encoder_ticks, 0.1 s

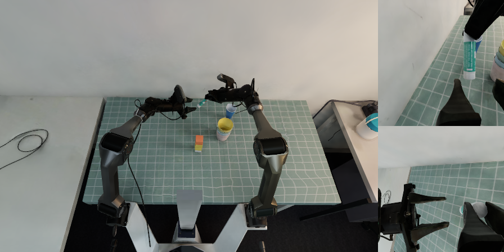R joints 7 113 -99 49 53 -19, 494 -104 212, 40 65 -65, 22 -75 -62, 18. L joints -19 118 -90 -78 42 105, 468 -20 182, 34 -82 -45, -94 -34 -10, 45. Camera -143 -9 1022, 51 0 -86, 1 -100 0
2129,3337,923,2609,2651,1835,18,1831,3391,1019,1159,2525,3242,45

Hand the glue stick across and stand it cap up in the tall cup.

2126,3287,910,2431,2650,1919,5,1874,3332,1104,1140,2557,3286,45
